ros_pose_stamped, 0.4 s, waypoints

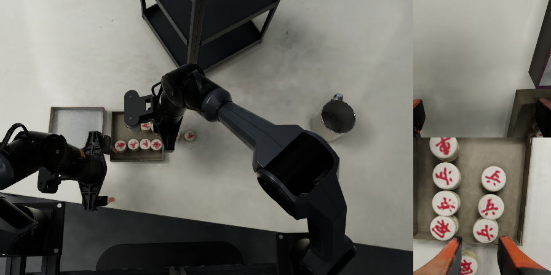R 255 59 45, -6 20 -98, 98 17 -2, 35. L 127 157 29, 6 -31 -95, 99 13 2, 100. Camera -2 0 858, 28 -6 -96, 11 -99 9
right_pose: {position: {x: 0.2547, y: 0.0586, z: 0.0451}, orientation: {x: -0.640, y: -0.761, z: -0.058, w: 0.088}}
right_gripper: {position: 0.0349}
left_pose: {position: {x: 0.1268, y: 0.1570, z: 0.0294}, orientation: {x: 0.654, y: 0.739, z: -0.097, w: 0.128}}
left_gripper: {position: 0.0998}

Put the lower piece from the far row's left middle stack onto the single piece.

right_pose: {position: {x: 0.2562, y: 0.1263, z: 0.0392}, orientation: {x: -0.644, y: -0.759, z: -0.054, w: 0.079}}
right_gripper: {position: 0.0351}
left_pose: {position: {x: 0.1251, y: 0.1572, z: 0.0274}, orientation: {x: 0.655, y: 0.740, z: -0.101, w: 0.114}}
